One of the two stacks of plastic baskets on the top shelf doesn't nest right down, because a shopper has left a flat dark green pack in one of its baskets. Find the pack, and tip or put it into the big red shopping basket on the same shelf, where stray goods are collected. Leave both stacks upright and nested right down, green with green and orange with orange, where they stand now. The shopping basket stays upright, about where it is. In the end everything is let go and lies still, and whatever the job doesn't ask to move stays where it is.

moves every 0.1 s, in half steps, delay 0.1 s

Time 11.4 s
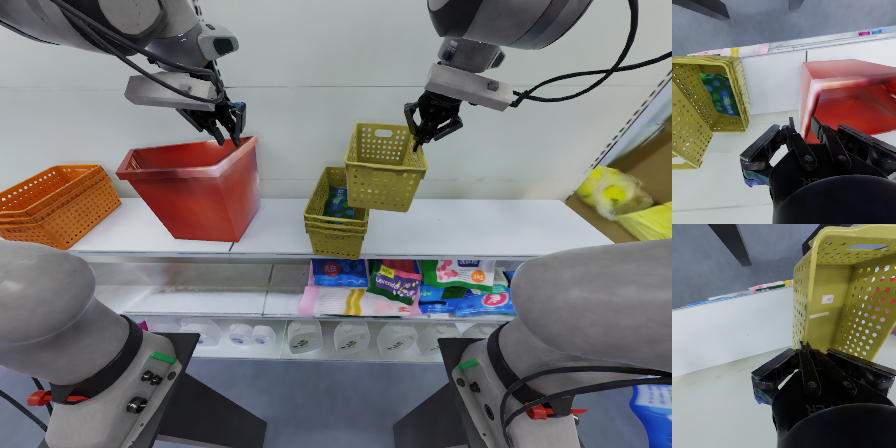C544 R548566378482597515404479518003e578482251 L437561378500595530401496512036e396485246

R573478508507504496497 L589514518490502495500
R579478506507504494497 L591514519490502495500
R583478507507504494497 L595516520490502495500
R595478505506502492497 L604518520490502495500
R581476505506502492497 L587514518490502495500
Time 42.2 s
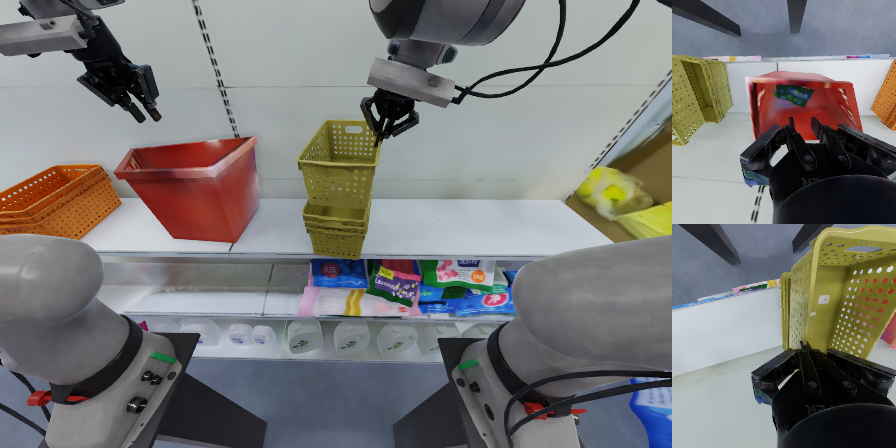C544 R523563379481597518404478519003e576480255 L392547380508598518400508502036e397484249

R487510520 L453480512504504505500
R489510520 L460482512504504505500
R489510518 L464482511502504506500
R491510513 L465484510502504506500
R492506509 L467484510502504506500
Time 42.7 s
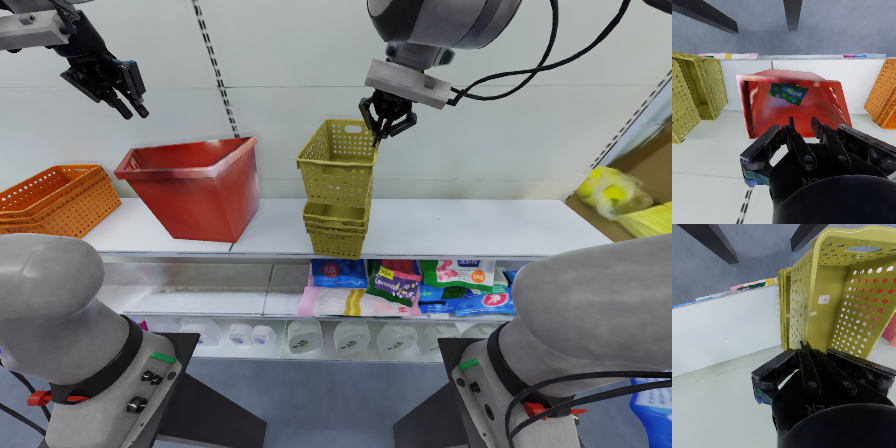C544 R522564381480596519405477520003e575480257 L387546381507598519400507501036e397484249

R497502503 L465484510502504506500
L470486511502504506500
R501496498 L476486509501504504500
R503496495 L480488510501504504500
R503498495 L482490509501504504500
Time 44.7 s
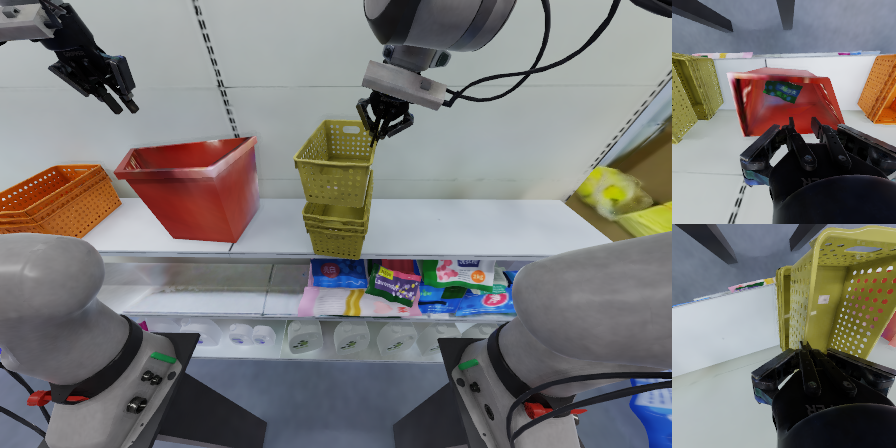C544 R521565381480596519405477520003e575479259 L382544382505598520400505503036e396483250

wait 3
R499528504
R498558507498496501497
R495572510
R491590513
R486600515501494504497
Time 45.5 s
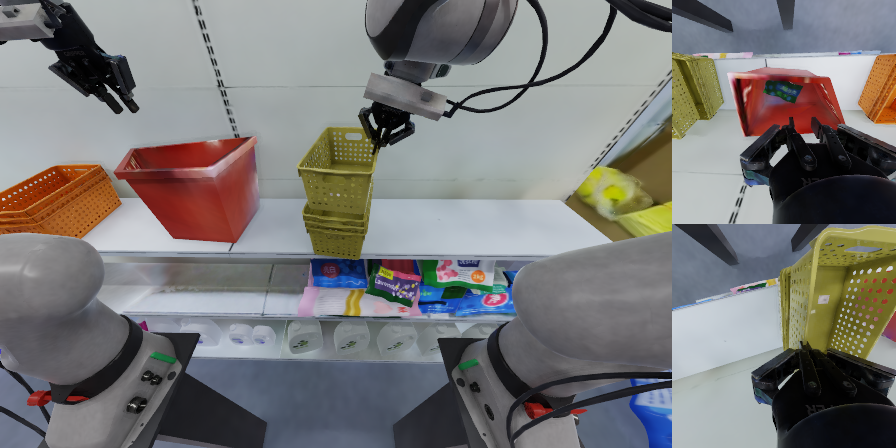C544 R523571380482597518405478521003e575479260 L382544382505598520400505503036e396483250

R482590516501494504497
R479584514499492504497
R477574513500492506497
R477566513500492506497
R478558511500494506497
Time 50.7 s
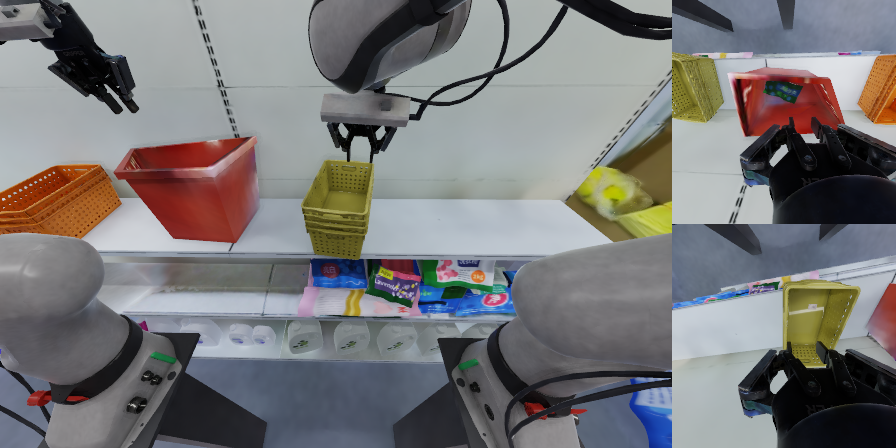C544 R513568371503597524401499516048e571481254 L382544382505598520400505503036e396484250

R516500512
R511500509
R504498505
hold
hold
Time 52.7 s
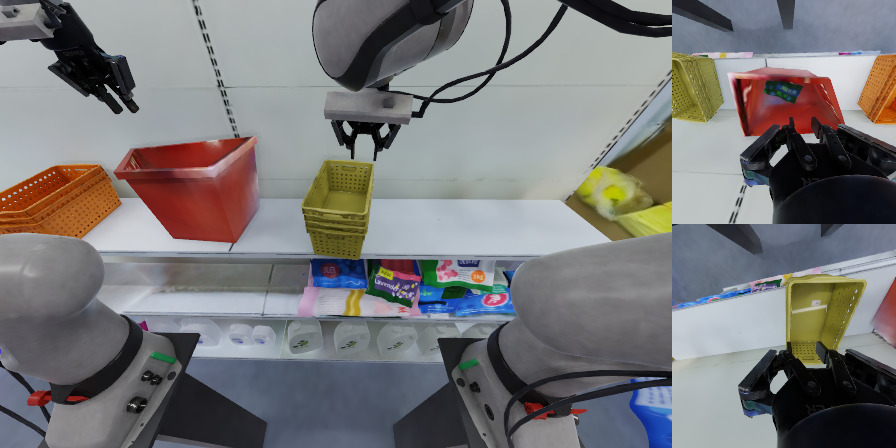C544 R515568373505597524402500519048e571481255 L382544382505598520400505503036e396484250

done
